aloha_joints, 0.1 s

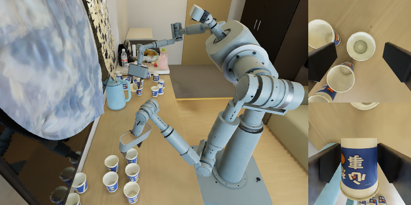R joints 24 47 14 -77 81 69 127, 598 -340 130, 19 23 -95, -98 11 -16, 59. L joints -143 -94 107 -124 -8 113 18, 465 302 125, 27 -24 -93, -64 -77 1, 83. Camera 265 859 813, 12 -82 -57, -99 -14 0
[-2.502, -1.640, 1.866, -2.169, -0.134, 1.971, 0.321, 0.95, 0.414, 0.825, 0.250, -1.338, 1.406, 1.203, 2.214, 0.67]

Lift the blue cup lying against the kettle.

[-2.502, -1.640, 1.866, -2.169, -0.134, 1.971, 0.321, 0.94, 0.365, 0.714, 0.277, -1.464, 1.619, 1.197, 2.094, 0.65]
